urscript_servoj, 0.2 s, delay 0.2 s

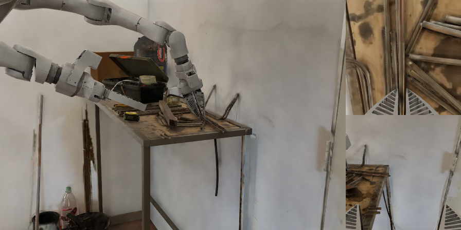R joints -129 3 9 -163 5 -17 6, 331 -264 150, 92 0 -40, 1 -100 3, 119. L joints -34 6 110 -49 -22 30 -47, 707 30 19, 34 -6 -94, -93 15 -34, 7. Camera 8 -1307 363, 38 90 -22, 92 -39 1
servoj([-2.2477, 0.0538, 0.1626, -2.8411, 0.0810, -0.3031, 0.1076]) # right
rq_move(3) # right
servoj([-0.5938, 0.1022, 1.9280, -0.8516, -0.3793, 0.5318, -0.8170]) # left
rq_move(239) # left

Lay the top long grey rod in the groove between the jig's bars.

servoj([-0.6255, 0.1276, 1.9226, -0.9101, -0.3874, 0.5607, -0.8320]) # left
rq_move(255) # left
